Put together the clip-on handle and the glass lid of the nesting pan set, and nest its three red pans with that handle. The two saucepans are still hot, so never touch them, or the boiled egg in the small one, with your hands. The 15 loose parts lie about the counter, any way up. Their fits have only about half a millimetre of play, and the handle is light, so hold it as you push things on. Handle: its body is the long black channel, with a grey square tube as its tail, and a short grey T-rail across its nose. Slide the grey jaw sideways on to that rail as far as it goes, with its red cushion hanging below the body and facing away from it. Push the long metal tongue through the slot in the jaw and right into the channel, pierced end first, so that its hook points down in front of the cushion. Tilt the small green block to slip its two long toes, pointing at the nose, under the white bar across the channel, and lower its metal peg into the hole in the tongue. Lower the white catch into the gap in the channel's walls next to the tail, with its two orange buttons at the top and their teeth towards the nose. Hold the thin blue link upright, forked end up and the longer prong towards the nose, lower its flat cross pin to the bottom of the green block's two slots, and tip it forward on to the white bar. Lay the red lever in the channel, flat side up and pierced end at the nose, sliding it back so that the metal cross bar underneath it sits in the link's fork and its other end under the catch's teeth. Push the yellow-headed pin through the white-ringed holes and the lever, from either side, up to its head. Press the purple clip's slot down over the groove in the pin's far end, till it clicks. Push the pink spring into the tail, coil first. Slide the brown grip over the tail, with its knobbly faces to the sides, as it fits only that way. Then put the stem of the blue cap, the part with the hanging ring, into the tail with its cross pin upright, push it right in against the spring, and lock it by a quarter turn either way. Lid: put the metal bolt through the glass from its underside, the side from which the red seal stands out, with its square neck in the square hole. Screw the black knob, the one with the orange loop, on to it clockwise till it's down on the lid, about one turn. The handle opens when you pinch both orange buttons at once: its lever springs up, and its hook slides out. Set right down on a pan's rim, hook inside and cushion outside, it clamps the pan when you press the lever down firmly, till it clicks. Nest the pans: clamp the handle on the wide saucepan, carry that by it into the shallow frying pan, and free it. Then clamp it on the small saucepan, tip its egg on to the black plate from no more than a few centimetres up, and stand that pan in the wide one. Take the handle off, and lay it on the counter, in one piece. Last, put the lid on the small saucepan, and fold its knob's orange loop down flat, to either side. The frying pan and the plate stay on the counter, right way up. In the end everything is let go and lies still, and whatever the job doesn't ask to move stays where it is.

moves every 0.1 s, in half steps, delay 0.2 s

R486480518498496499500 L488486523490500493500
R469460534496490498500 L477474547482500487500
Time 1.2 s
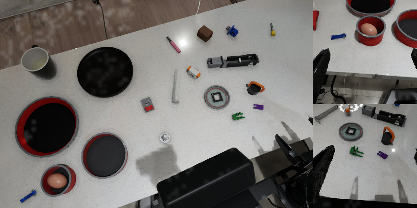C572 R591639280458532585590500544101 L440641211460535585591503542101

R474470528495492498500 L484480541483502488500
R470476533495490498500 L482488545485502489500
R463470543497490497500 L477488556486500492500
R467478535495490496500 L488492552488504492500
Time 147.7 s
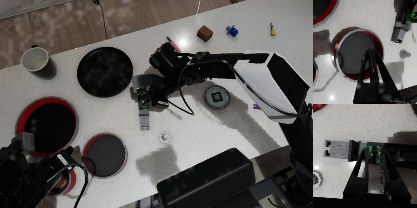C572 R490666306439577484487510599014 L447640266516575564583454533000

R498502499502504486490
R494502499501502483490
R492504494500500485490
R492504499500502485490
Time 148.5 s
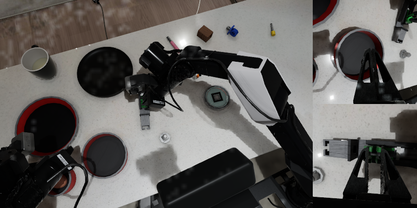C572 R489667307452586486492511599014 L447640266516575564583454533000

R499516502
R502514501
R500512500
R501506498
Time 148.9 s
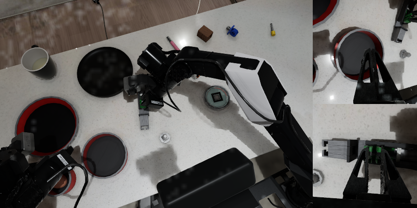C572 R489668306452586486492511599014 L447640266516575564583454533000

R500504500
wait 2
R498504499502500496490
R496504500501502494490
R497502501
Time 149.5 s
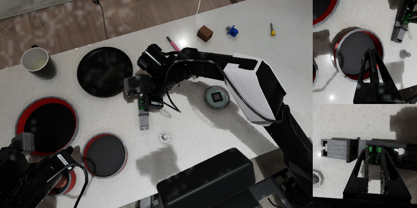C572 R489669307453587486492511599014 L447640266516575564583454533000

hold
hold
hold
hold
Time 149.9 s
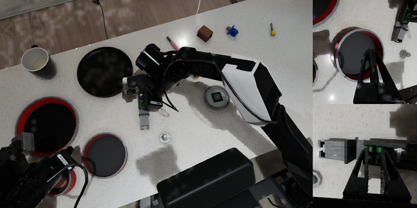C572 R489670307454588487493511599014 L447640266516575564583454533000

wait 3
R501500503
R504500506501498503490
R503500508
R501500512
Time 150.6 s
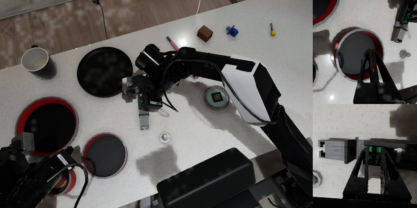C572 R489670307454588487493511599014 L447640266516575564583454533000

R501498512
R502500514
R503500512502500501490
R502498510504500500490
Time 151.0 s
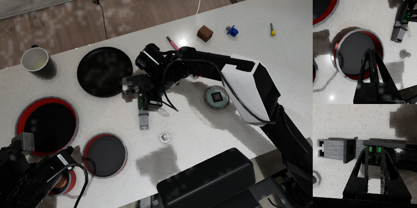C572 R489670308454588487492511599014 L447640266516575564583454533000

R502500505509500500490
R501500503511500500490
R504502500506500501490
R503498499
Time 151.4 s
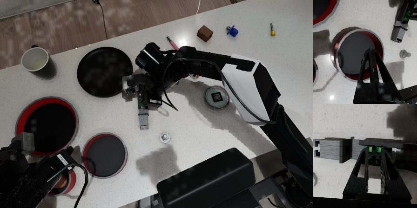C572 R488670309454588491493507600014 L447640266516575564583454533000

hold
hold
hold
R502500501504500500490
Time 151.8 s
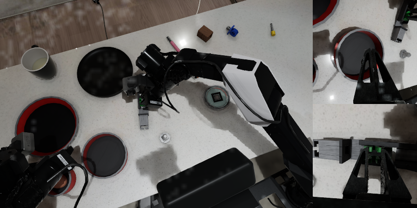C572 R489670309453588491493506600014 L447640266516575564583454533000

R500502500507502499490
R501504498512500499490
R501506498513500499490
R502506496513500499490
R502504496513500501490
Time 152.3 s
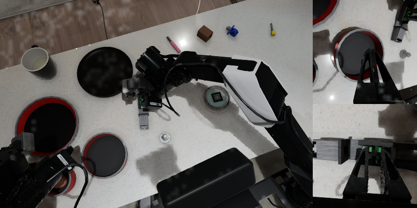C572 R489670309454589499493498600014 L447640266516575564583454533000

R502504496513500501490
R502504496515500500490
R502504496509500500490
hold
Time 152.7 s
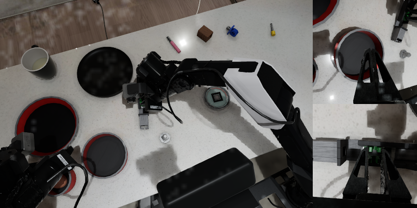C572 R489671309453588506493489599014 L447640266516575564583454533000

hold
hold
R500502500500500500514
R500502500500500500509
R500502500500500500506
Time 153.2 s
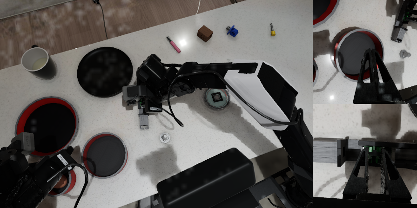C572 R489671309453588507493488599015 L447640266516575564583454533000

hold
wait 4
R505490498
R512480497
R524458495
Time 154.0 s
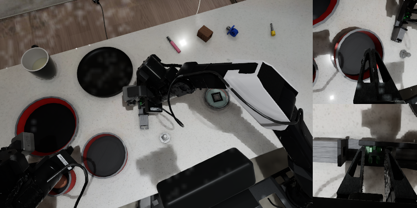C572 R489671308453588507493488599022 L447640266516575564583454533000

R530436496
R520446500
R505470502
R502492501
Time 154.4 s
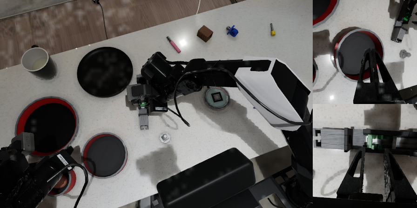C572 R493663308453588508493488599022 L447640266516575564583454533000

hold
hold
hold
hold
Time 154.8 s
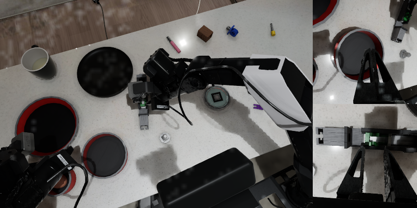C572 R494663307453588507493488599022 L447640266516575564583454533000

R506498505497514497540
R513500510493530492540
R517500512493536492535
R514498513494534493516
R517500510494534493506
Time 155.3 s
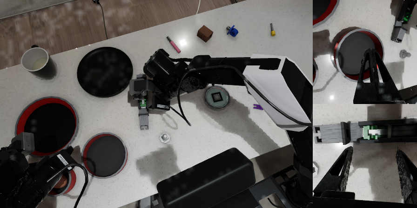C572 R496663309459590511509492599064 L447640266516575564583454533000

R517498512496536494500
R517500510496536494500
R515498511498536495500
R517500512498536495500
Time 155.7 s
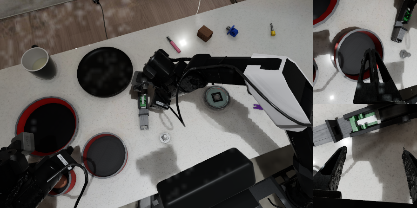C572 R501664311467593517534495594070 L447640266516575564583454533000

R517500510498534495500
R517500510500536496500
R517500512502536496500
R515500511502536496500
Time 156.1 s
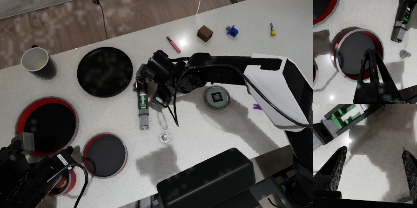C572 R505664314478594525560493580070 L447640266516575564583454533000

R517502512502536496500
R517502510503536497500
R517502510505536498500
R517500510505534498500
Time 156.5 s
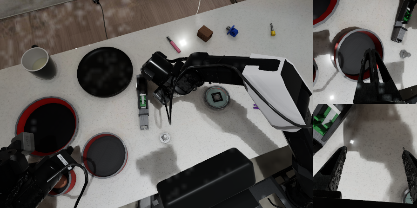C572 R509664316486594530577491564070 L447640266516575564583454533000

R517500510506534501500
R517500512508536501500
R519500511509536500500
R519502511509534500500
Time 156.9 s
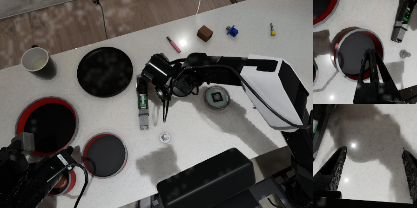C572 R513664319495593537590488541070 L447640266516575564583454533000

R519504511508534501500
R520502513510536502500
R521500516513536501500
R522502514514534502500
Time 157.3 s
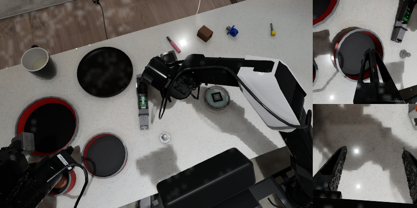C572 R518664321506590544598487513070 L447640266516575564583454533000

R523504512514534502500
R523504512514534504500
R523504512514534504500
R524504515515532505500
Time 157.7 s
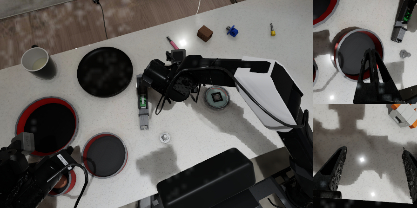C572 R522664323514586549599489491070 L447640266516575564583454533000

R526504516518532504500
R526504516520532505500
R524504515519532506500
R525506513521530507500
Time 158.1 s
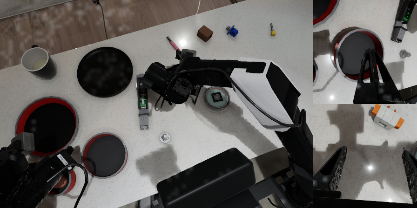C572 R526664326523580555595496468070 L447640266516575564583454533000

R526504516521530507500
R527504514521530507500
R526502516523528508500
R517504510514516504500
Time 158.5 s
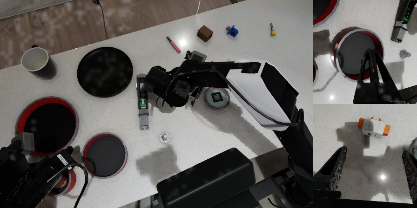C572 R530665328530573561585508448070 L447640266516575564583454533000

R509510509504506502500
R506510511
R509512513
R509512513
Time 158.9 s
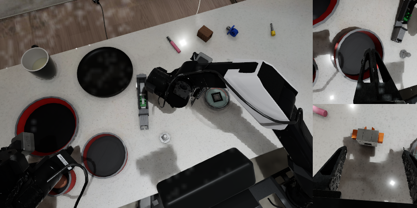C572 R533666330533570563581512443070 L447640266516575564583454533000

R509512513
R507510514
R505506509
R502504505
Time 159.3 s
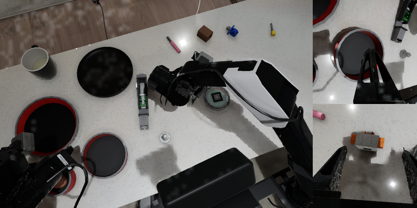C572 R534668332534570563581512443070 L447640266516575564583454533000

hold
hold
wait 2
R499504506
R496506509500498500500
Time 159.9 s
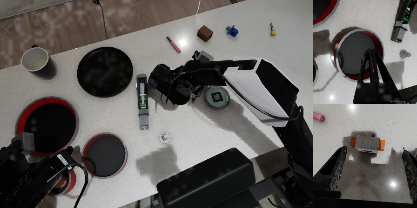C572 R534668332534570563581513443070 L447640266516575564583454533000

R492508512
R492506514501496503500
R492504512
R497500507
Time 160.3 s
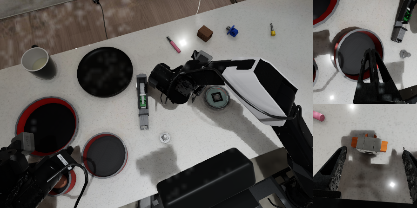C572 R533670334533570564583512445070 L447640266516575564583454533000

hold
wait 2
R507510510
R513522521
R514524522
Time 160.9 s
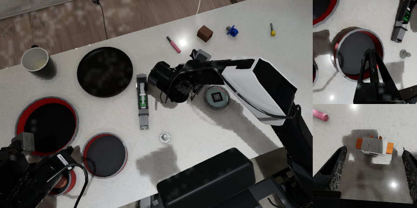C572 R533671336531570564583513445070 L447640266516575564583454533000

R512520517
R507516510
R507514508
R505508504
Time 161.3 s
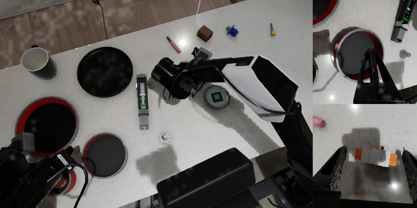C572 R535674339532570564582513445070 L447640266516575564583454533000

R502504501
R500502500500500500460
R498502499500500500460
R498502499500500500460
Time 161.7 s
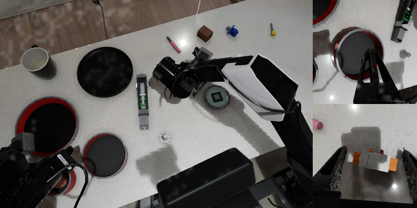C572 R535674340532570564582513445057 L447640266516575564583454533000

R500502500500500500460
R500502500500500500460
R500502500501500498460
hold
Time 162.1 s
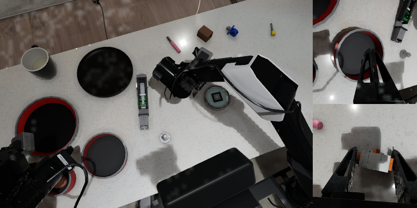C572 R535674340532570564582513445043 L447640266516575564583454533000

hold
hold
hold
R496484498
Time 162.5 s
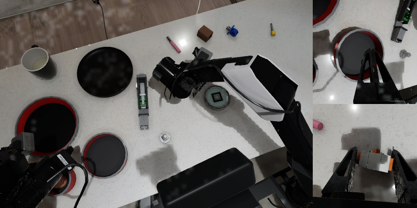C572 R535674340532569565582514445043 L447640266516575564583454533000

R495468498501500503490
R496458500
R494452499
R495462502
R495478502
